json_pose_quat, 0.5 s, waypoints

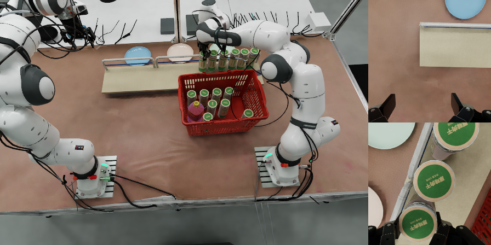R 642 -143 189, -1 1 -100, -94 -35 0, 53. L 549 496 398, -9 0 -100, 1 -100 0, 89. Camera -293 11 1165, 44 -1 -90, -6 -100 -2
{"right": {"position": [0.642, -0.143, 0.189], "rotation": [0.004, -0.820, 0.572, 0.007], "gripper": 0.053}, "left": {"position": [0.549, 0.496, 0.398], "rotation": [0.001, -0.999, -0.007, 0.047], "gripper": 0.089}}

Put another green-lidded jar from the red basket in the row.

{"right": {"position": [0.643, -0.143, 0.191], "rotation": [0.006, -0.824, 0.566, 0.006], "gripper": 0.013}}
